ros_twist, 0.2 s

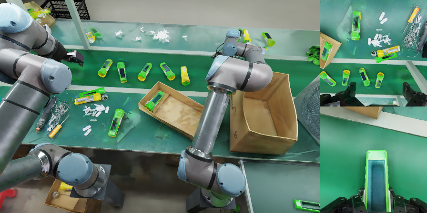R 764 -427 13, -17 -3 -98, -23 97 1, 49. L 372 370 420, 46 1 -89, -3 100 0, 88. Camera -176 -35 936, 57 3 -82, 7 -100 1

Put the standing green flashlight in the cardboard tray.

right_twist: {linear: {x: 0.000, y: -0.001, z: -0.002}, angular: {x: -0.01, y: -0.03, z: -0.01}}
right_gripper: {position: 0.007}
left_twist: {linear: {x: 0.000, y: 0.000, z: 0.000}, angular: {x: 0.00, y: 0.00, z: 0.00}}
left_gripper: {position: 0.088}
